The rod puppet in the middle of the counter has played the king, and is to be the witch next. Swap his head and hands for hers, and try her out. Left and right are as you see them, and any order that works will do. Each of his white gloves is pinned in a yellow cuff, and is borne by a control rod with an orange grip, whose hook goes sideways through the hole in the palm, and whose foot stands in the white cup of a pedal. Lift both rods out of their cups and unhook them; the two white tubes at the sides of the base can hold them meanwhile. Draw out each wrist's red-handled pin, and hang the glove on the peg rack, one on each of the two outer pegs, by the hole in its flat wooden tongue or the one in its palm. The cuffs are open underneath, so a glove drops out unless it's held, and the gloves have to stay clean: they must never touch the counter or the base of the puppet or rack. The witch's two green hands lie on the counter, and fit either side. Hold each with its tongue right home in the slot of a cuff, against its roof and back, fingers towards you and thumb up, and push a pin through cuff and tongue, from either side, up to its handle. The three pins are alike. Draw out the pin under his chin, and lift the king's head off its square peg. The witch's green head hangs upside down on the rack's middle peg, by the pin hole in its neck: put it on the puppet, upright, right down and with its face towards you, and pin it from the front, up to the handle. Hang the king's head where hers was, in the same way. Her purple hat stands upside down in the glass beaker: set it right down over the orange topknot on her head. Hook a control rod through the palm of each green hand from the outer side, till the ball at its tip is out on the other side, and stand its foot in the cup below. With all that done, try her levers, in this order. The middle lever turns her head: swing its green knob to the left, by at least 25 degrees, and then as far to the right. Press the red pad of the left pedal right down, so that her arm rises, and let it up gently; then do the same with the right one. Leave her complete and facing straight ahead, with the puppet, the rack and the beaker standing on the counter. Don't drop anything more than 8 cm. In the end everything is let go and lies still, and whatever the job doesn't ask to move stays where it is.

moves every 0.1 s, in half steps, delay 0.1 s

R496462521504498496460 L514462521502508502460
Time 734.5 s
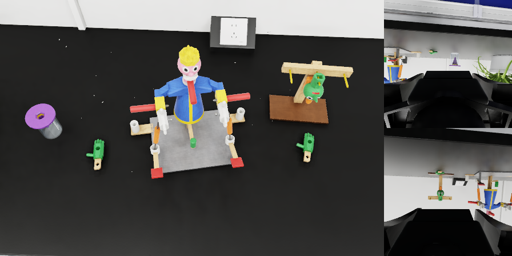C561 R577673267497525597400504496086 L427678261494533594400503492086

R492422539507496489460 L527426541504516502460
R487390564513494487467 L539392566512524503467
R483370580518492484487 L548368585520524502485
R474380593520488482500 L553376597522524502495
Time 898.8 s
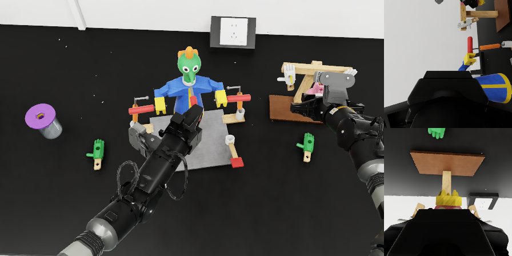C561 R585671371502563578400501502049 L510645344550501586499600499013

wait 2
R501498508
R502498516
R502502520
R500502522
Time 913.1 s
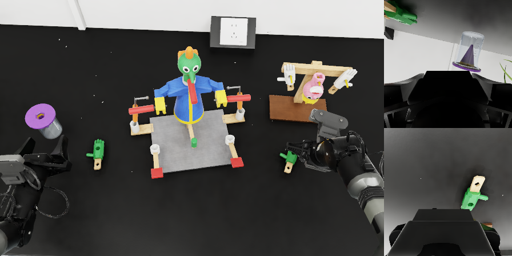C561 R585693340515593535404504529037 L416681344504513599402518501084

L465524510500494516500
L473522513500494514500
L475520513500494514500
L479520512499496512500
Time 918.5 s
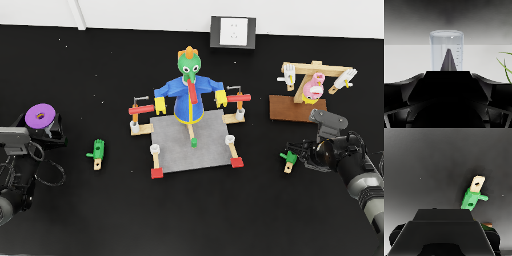C561 R585693340515593535404504529037 L408685364498513599400499498080

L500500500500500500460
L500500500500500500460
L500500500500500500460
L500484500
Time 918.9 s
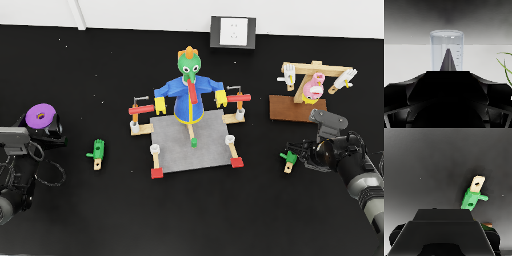C561 R585693340515593535404504529037 L408685364498513599400500498075

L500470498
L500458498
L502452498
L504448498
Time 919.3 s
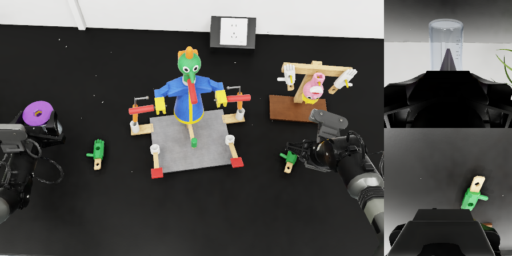C561 R585693340515593535404504529037 L408681364498513599400500498075

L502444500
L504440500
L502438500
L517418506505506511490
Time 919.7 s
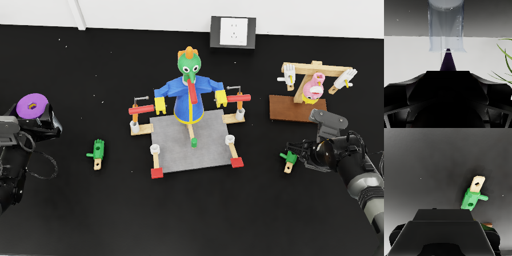C561 R585693340515593535404504529037 L408672363498513599400500498075

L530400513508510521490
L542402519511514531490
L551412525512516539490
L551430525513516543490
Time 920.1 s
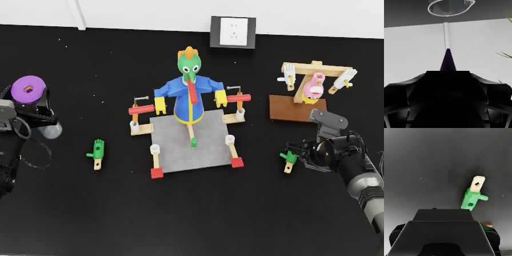C561 R585693340515593535404504529037 L412656366502508600401489503075

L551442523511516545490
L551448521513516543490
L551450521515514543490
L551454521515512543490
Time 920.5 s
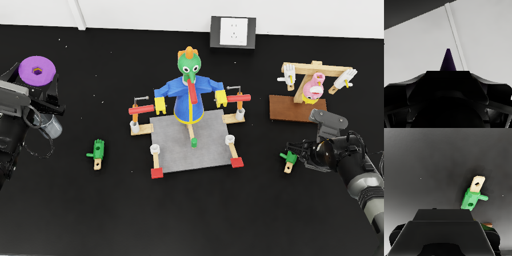C561 R585693340515593535404504529037 L421645370512502599407465512075

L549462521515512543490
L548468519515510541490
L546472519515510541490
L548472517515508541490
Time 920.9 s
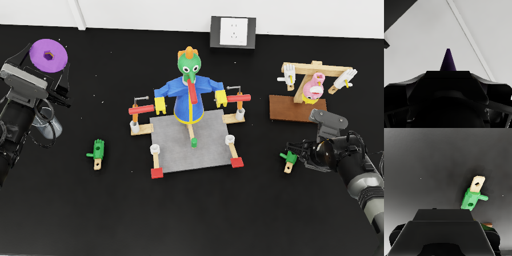C561 R585693340515593535404504529037 L430636373521495598420442515075

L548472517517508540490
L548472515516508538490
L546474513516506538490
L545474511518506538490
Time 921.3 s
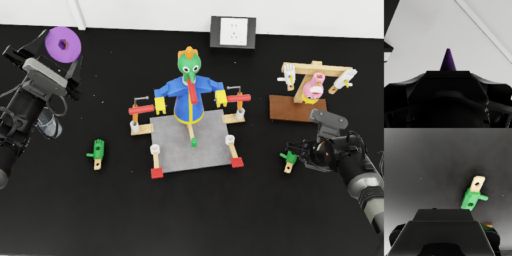C561 R585693340515593535404504529037 L439630376530491595438423513075

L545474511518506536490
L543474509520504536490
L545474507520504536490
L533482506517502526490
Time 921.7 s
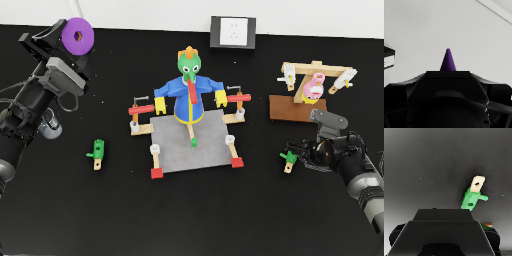C561 R585693340515593535404504529037 L448625377539488591459409506075

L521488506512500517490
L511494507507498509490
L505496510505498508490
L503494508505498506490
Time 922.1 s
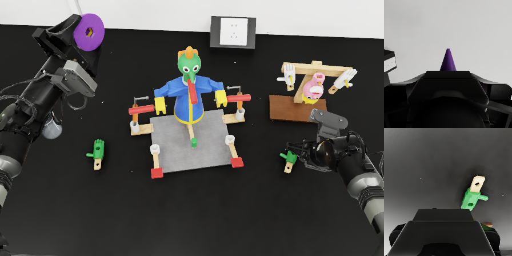C561 R585693340515593535404504529037 L454622377544486589472404499075

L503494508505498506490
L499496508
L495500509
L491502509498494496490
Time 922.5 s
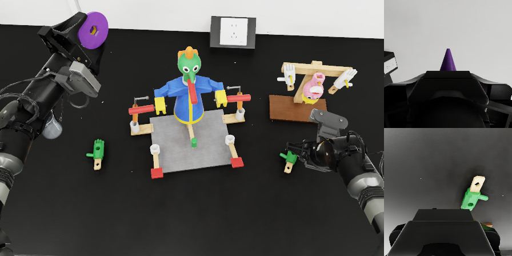C561 R585693340515593535404504529037 L457621377547486587478403496075

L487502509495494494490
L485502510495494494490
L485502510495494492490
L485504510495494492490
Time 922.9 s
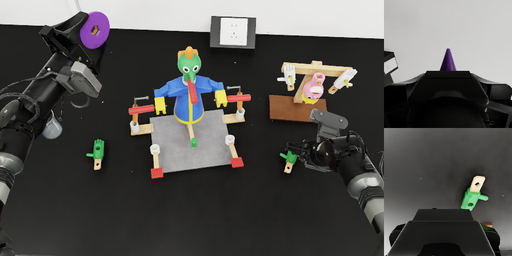C561 R585693340515593535404504529037 L457621377547486587479402495075

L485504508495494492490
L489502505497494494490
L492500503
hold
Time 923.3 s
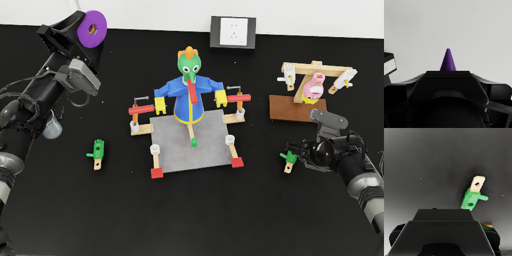C561 R585693340515593535404504529037 L455621378544486589476403496075

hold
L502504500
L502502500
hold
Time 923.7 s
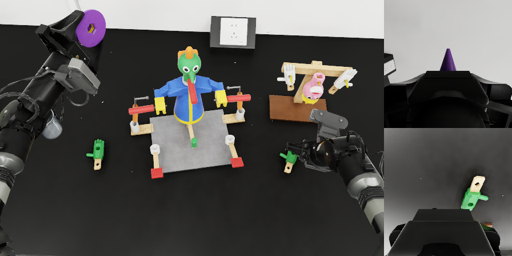C561 R585693340515593535404504529037 L455621378544485589476403496075

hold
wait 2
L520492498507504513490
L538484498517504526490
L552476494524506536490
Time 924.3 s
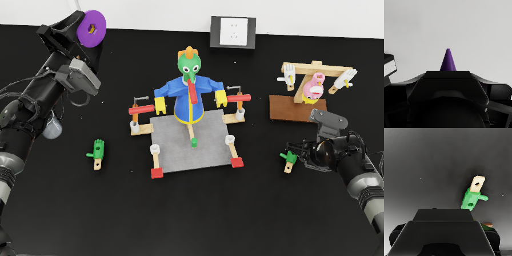C561 R585693340515593535404504529037 L456621378544486589479402495075

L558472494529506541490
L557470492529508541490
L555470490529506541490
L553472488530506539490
